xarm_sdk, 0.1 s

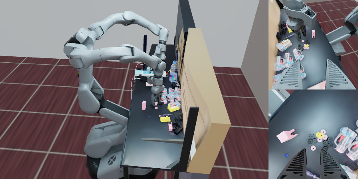R 522 10 51, 0 -2 -100, 69 73 -1, 48. L 502 232 191, -16 -55 -82, -96 28 0, 85. Camera 511 -1551 1239, -9 82 -56, 99 10 0
right.set_servo_cartesian([522.2, 9.9, 51.2, -179.5, 0.8, 136.8])
right.set_gripper_position(342)
left.set_servo_cartesian([502.2, 232.2, 190.7, -180.0, -34.8, -106.1])
left.set_gripper_position(599)

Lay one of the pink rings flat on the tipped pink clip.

right.set_servo_cartesian([523.8, 8.7, 46.4, -179.9, 0.5, 138.2])
right.set_gripper_position(352)
left.set_servo_cartesian([502.1, 232.0, 190.6, -180.0, -34.8, -106.1])
left.set_gripper_position(605)
